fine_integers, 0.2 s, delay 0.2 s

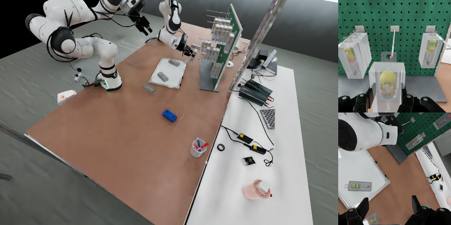R 246 -274 430, 67 19 -72, 73 -36 58, 76. L 530 3 225, 86 31 -41, 33 -94 -1, 46. Camera 851 -1152 876, -24 55 -80, 88 47 6
24599,-27417,43004,21700,15926,10251,7617,53035,301,22504,-24573,-4126,-15779,4555

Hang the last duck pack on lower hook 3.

24599,-27417,43003,21708,15925,10238,7584,53380,70,22125,-24534,-4091,-15832,569
